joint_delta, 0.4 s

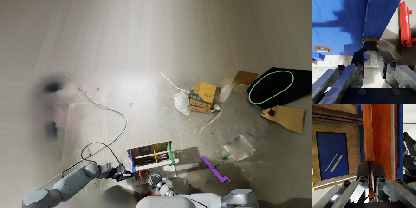R joints -34 60 -73 86 -144 -24 -35, 353 105 172, 67 69 -26, -72 70 0, 5. L joints 28 -27 53 -80 -36 -9 38, 337 196 128, 7 -71 -70, -97 -21 11, 20. Camera 41 14 1564, 50 2 -87, 1 -100 -2

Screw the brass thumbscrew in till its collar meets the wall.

R500500500500500500500495 L559544512411642448267480
